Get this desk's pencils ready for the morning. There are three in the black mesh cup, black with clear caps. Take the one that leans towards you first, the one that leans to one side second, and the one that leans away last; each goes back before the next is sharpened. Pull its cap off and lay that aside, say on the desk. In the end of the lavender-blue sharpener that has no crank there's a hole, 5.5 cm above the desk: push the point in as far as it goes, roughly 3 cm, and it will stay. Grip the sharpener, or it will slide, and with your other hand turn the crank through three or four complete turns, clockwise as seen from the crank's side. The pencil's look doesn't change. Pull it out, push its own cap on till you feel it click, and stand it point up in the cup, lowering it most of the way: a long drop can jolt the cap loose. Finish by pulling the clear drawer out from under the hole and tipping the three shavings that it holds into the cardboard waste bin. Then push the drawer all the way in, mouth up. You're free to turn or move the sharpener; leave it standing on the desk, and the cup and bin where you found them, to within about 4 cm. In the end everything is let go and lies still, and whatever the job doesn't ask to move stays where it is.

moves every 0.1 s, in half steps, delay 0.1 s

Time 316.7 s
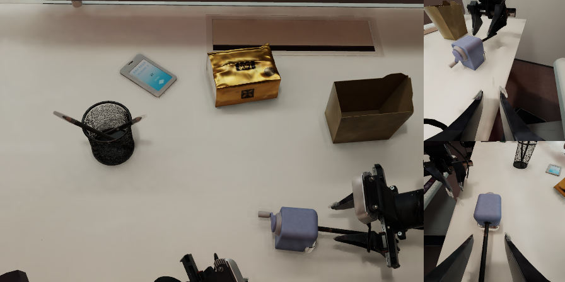C560 R562699326418558501503501600051 L526707297583542537541501409030

R501496497 L499492503499494496500
R499498496 L499492506
R499498496 L498494504
R499498496 L498494504
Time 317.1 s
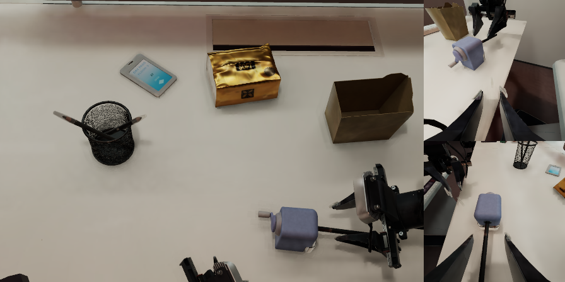C560 R563699326418558501503501600051 L526707297583541539542500409030

R499498496 L498496504
R499498496 L498496504
L498496504
L498496504
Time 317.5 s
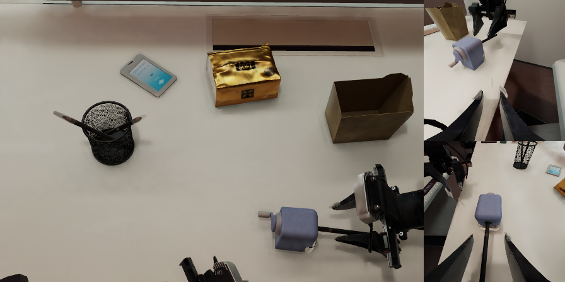C560 R562698326418557501503502600051 L526706297583541539542500409030

L498496504
L498496504
L498496504
L498496504
R497506499500502500489 L509508506
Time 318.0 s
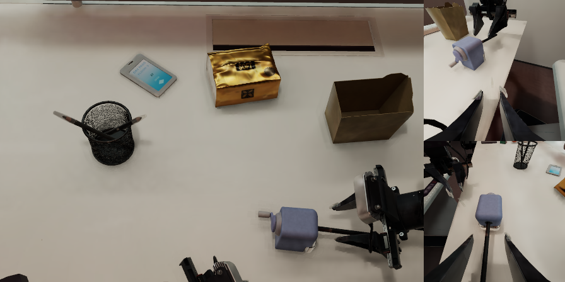C560 R562698325418557501503502600051 L526706297582541539542500409030

R495514496500504500489 L520522508
R489522495502508499481 L532528512
R486522497502508499486 L539522515
R483518504504506499491 L540508516
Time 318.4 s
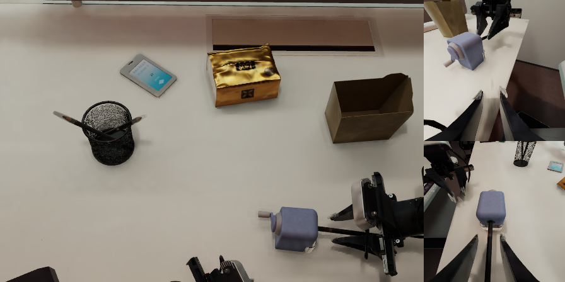C560 R562702324418557503506504600032 L530710299582541539543500410030

R480514506 L537502516
R487506506 L522502507
R494498506 L507508500
R501496504502502499474 L501508497499500503470
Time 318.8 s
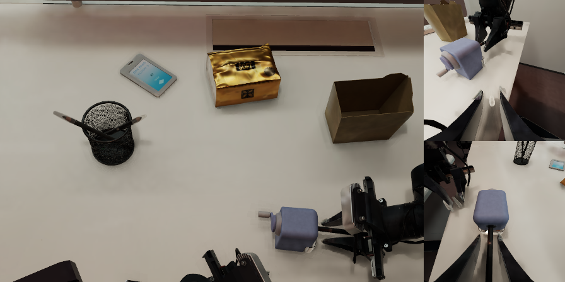C560 R558705324418557504507503600027 L536710302583540540543500410030

R501496504502502499474 L501506497501500502470
R499496503502502499487 L501504497501500502483
R499496503502500499495 L501504497501500502492
R499496503502500499495 L501504497501500502492
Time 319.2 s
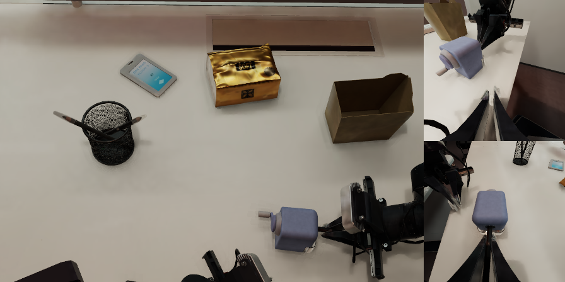C560 R558704324418557504507503600007 L536711302582540540544500410010

R501498502502500499495 L501504497499502503492
L501504497
L501506497
R510498500 L501490497
R520498501 L499476496
R532498500 L498462497
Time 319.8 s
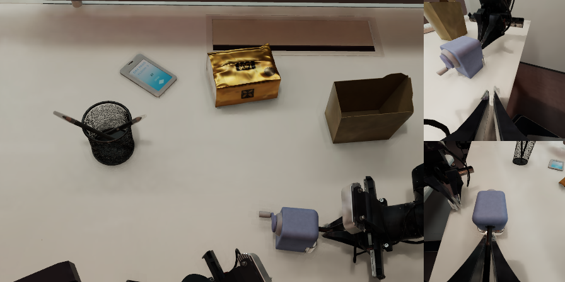C560 R559704324418557505508503600007 L536710302582541540544500410010

R538500499 L501460497
R525500498 L502478496
R524500496 L502494496
R524500496 L501502494
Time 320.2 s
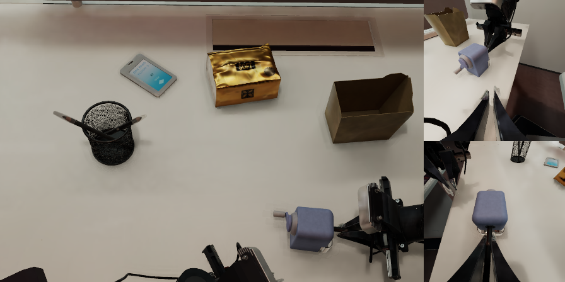C560 R565704324418557506508502600006 L536704302582541540544500410010

R524500496 L502498496
R515500497 L502498496
R511500498 L502498496
R513500498 L502498496
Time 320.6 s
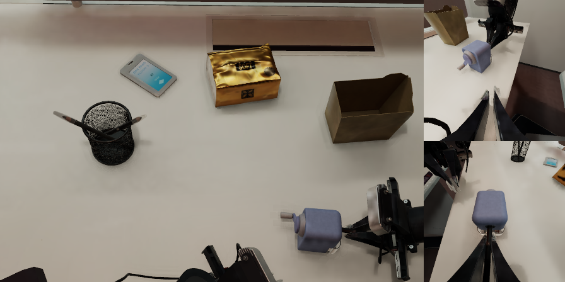C560 R569704324418557505508502600006 L535704302582541540544500410010

R518500498 L502498496
R517500496 L502498496
R517500496 L502498496
R512500497 L502496496
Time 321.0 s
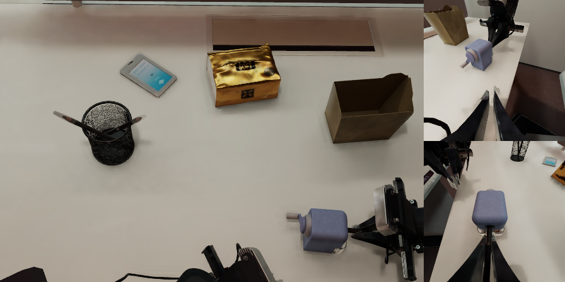C560 R572704324418557506508502600006 L535704302582541540544500410010

R506500498 L502498496
hold
hold
hold
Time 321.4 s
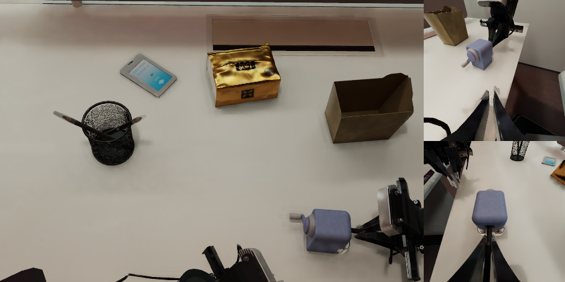C560 R573704323418557506508502600006 L536704301582541540543500410010

hold
R500498500498500494495
R500494500499500488495
R503496501499500488495
R501498502500500493495
R510500500
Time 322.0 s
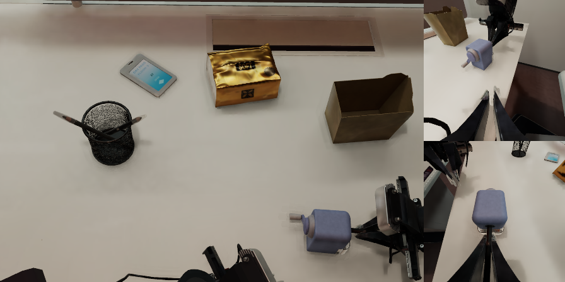C560 R573704323421561505507502600006 L536704301582541540543500410010

R517500500
R514498500
R513500498
R513500498
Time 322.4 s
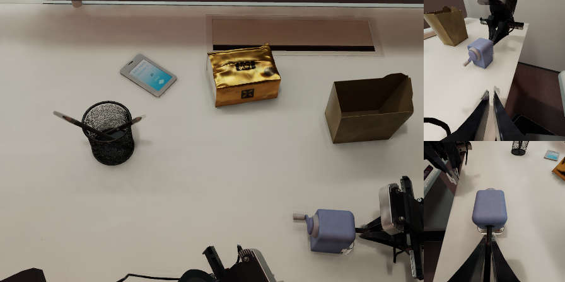C560 R575704323421561505508502600006 L536704301582541540543501410010

R516500499
R516500499
R511500498
R504500499
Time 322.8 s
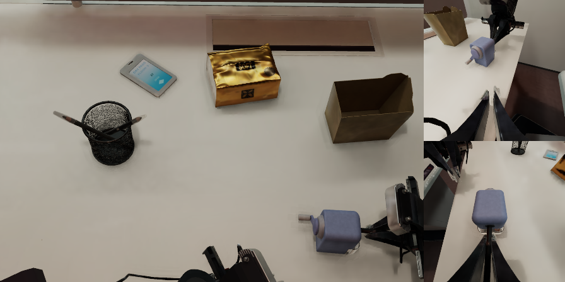C560 R577704323421561505508502600006 L536704301582541540543501410010

hold
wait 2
R502502499499500503495 L500510500
R502504499500500507495 L500522500
R502504499500500510495 L500534500
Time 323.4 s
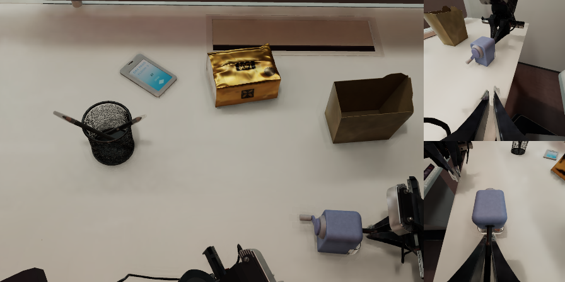C560 R578704323421561504507502600006 L536705301582541540543501410010

R503504501501500509495 L499538503
R501502502502500506495 L499528503
L499518503
L499508503
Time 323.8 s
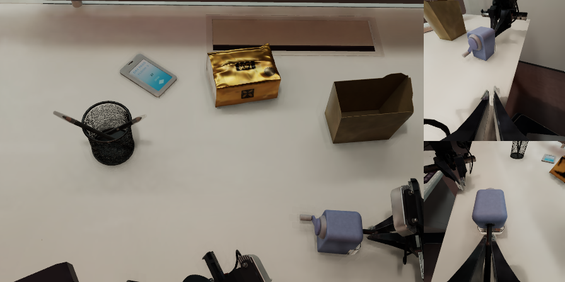C560 R578705323418557504507503600006 L536711301582541540543501410010

L498508501
L498508501500498500524
L497508502500498500524
L498506501498500501518
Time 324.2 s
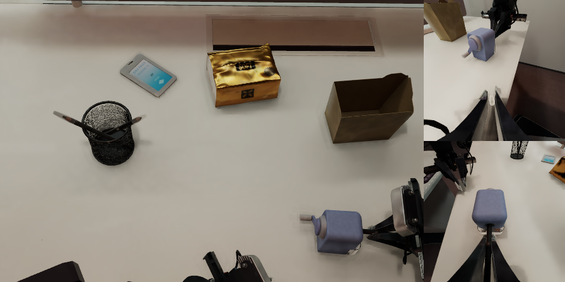C560 R578705323418557505507502600006 L536711301582540540543501410022

hold
hold
hold
hold
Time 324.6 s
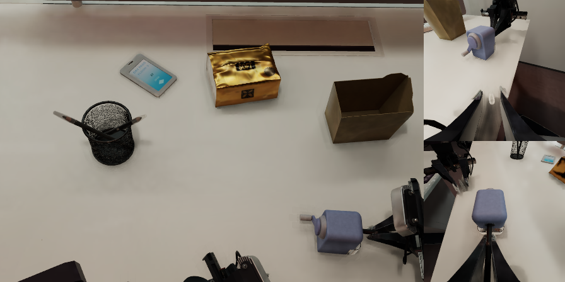C560 R578705323418557505507502600006 L536712301582541540543501410032

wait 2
L487494495
L476486490
L463466484500506500506
L456448481501514502506
L469462487501512502500
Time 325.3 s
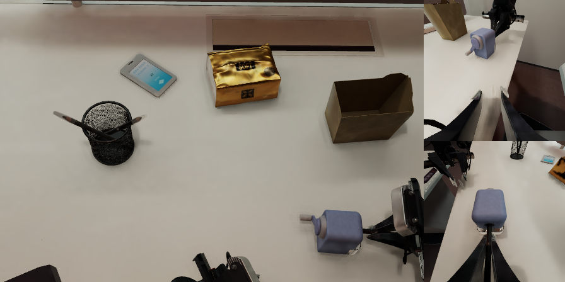C560 R578705323418557505507502600006 L531707299583541538542500409036

L489462498499524506515
L498456508497536509514
L520458530500536507521
L538486539500532507514
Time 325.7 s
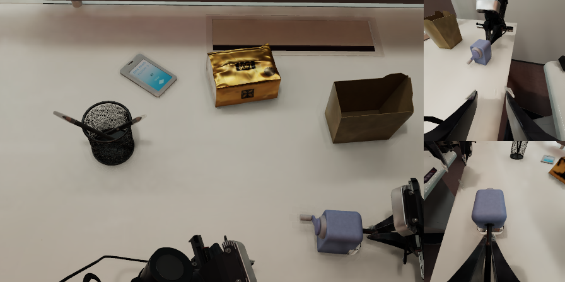C560 R578705323418557505507502600006 L529697301587542525528500404054

L546508544497528509508
L530508526497518507500
L531504525498516504512
L542504534498518504512
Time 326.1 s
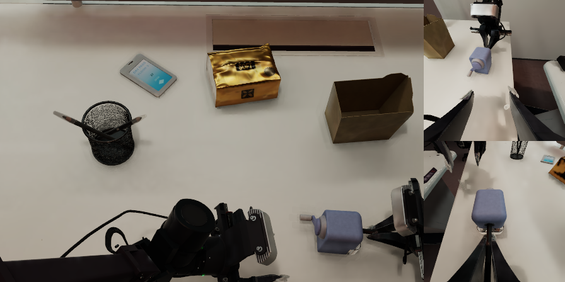C560 R578705323418557505507502600006 L537696309588545512514500401067

L547502548501518504507
L534504533499516503500
L527506523498514504512
L526506521498514504512
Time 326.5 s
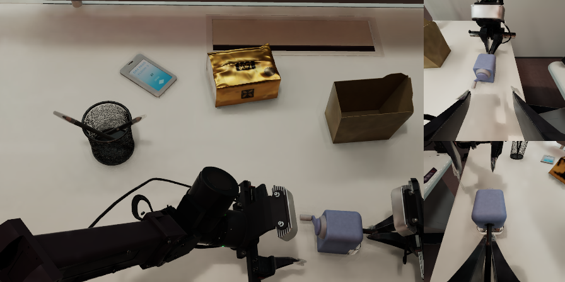C560 R578705323418557505507502600006 L544696317588546504505500400078

L525502522499512503508
L520504515498510501500
L517504510498508501500
L513502508498508501500
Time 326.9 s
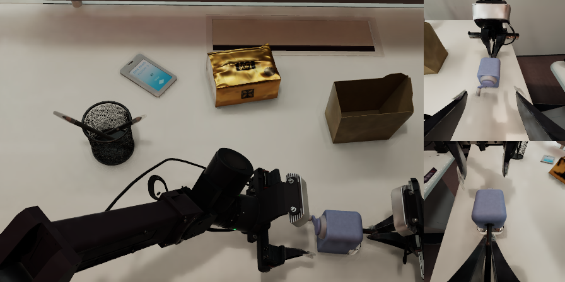C560 R578705323418557505507502600006 L549697322588547499500499400087

L510502508498506501500
L509502506498506501500
L511502505498506501500
L512500507498506501500
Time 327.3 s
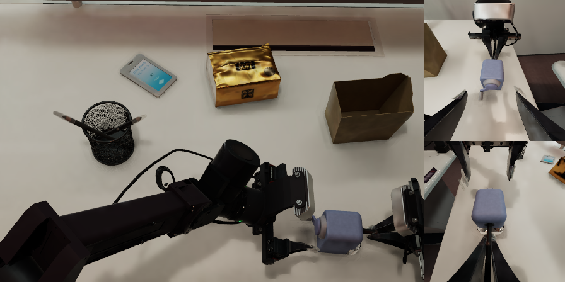C560 R578705323418557505507502600006 L551697324588548497497499400087

L508500504
hold
L499502496
L499502496
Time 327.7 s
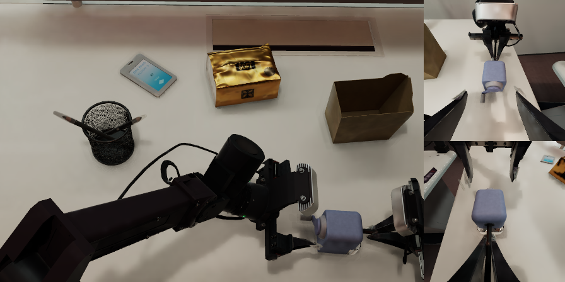C560 R578705323418557505507502600006 L552697325587549496496499400087

hold
hold
hold
hold
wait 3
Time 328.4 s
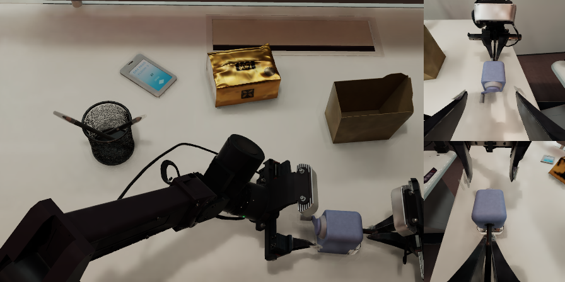C560 R578705323418557505507502600006 L552697325587548495495499400087

hold
L520514494
L541526489
L551528490
L550518495
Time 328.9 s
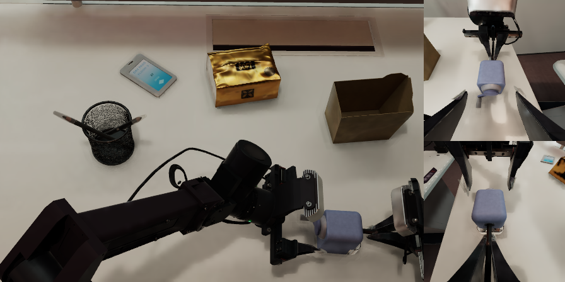C560 R578705323418557505507502600006 L556701323587549493493498400087

L544512504
L543514507
L528508503502496499460
L514500503502496499460
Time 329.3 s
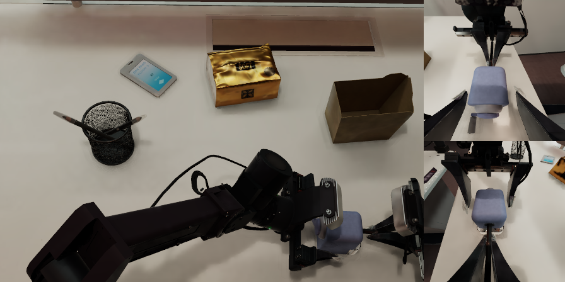C560 R578705323418557505507502600006 L564705323587549493493498400081

L506492506502496499471
L506492501502498499489
L506492501502500499489
L504492502502498499489
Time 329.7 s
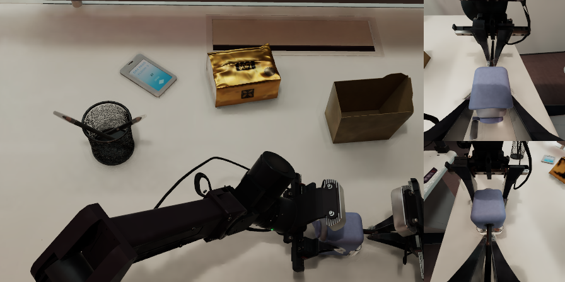C560 R578705323418557505507502600006 L564706323587549494494498400057

L504492502
L506492501
L506492501
L506492501
L499492503
L494492502
L485494503
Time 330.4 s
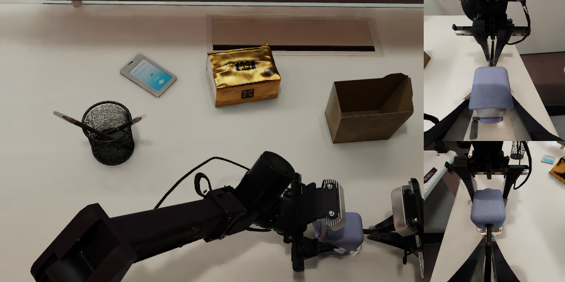C560 R578705323418557505507502600006 L564706323587549494494499400057

L478492503
L473492503
L472492505
L465492505
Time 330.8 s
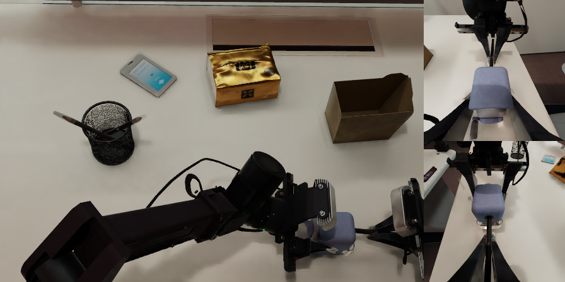C560 R578705323418557505507501600006 L560706323587549495495498400057

L456492506
L451492506
L454492507
L463492506
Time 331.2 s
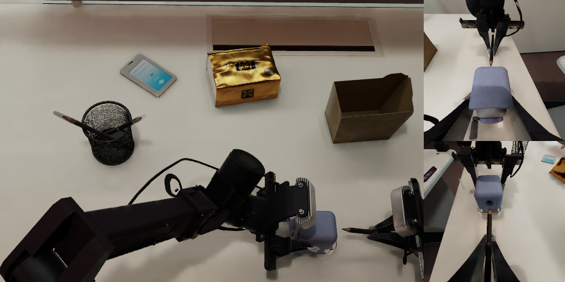C560 R578705323418557505507501600006 L552706323587549494495498400057

L479490505
L482490502
L482490502
L482490502
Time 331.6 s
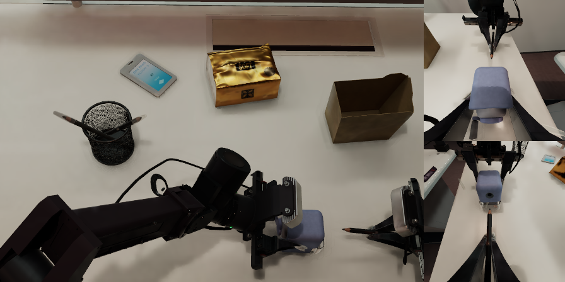C560 R578705323418557505507502600006 L547706324587549495495498400057

L483490504
L485490503
L485490503
L485490503
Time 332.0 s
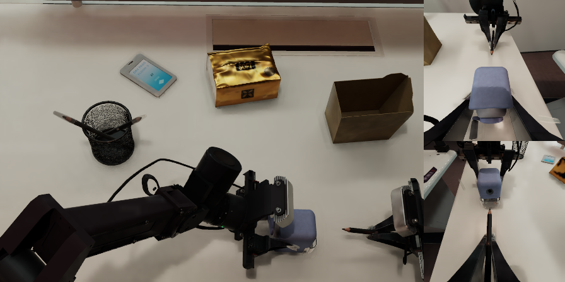C560 R578705323418557505507502600006 L544706324587549495495498400057

L491490504
L497488502
L500490500
L501490502
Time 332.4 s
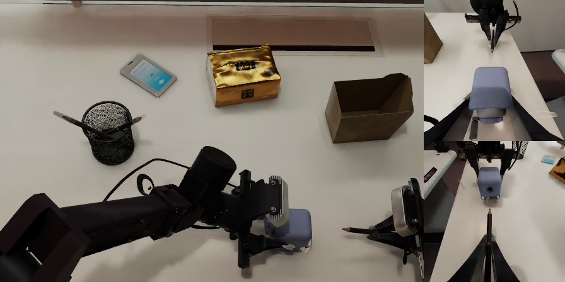C560 R578705323418557505507502600006 L542706324587549495495498400057

L501490502
L501488502
L501490502
L501490502
L501488502
L501488502
L501490502
L501488502
L501490502
L501490502502500499524
L501488502502500499524
L501488502502500499518
L501488502
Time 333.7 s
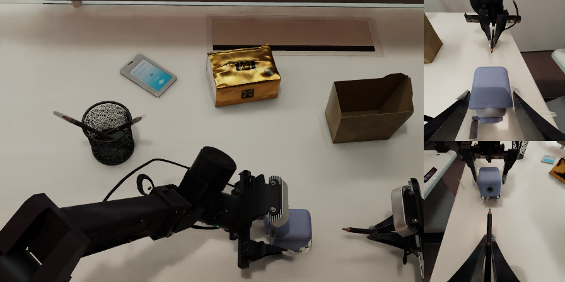C560 R578705323418557505507502600006 L542706324587549495495498400078

L501488502
L501488502
L501490502
L475480502
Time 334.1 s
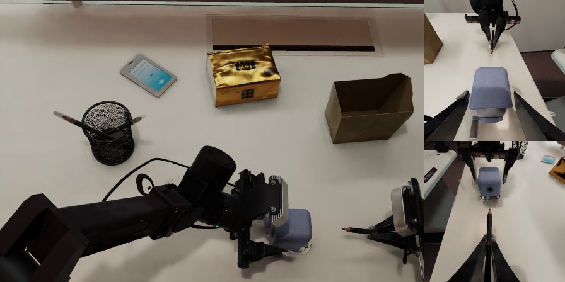C560 R578705323418557505507502600006 L542705324587549495495498400080

L448466506
L456468506
L458470487501494497500
L455472463499490498500
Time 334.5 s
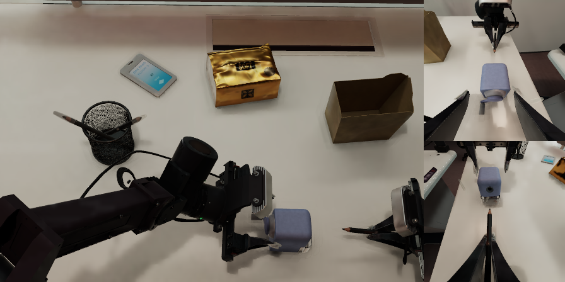C560 R578705323418557505507502600006 L535700325588548496496499400080

L464472471501490497500
L475472471504480495500
L476482454502472496500
L482480445501470494500
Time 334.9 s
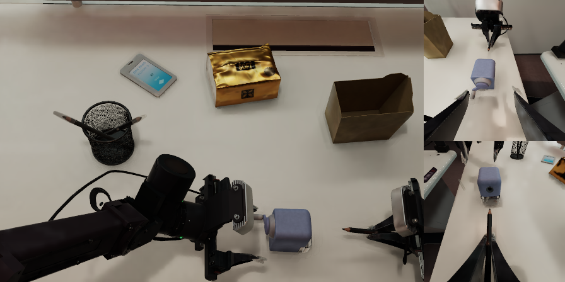C560 R578705323418557505507502600006 L527697317588547503503499400080

L487486446503466493489
L487498446503460493489
L492500467501470494493
L500510483503470493480
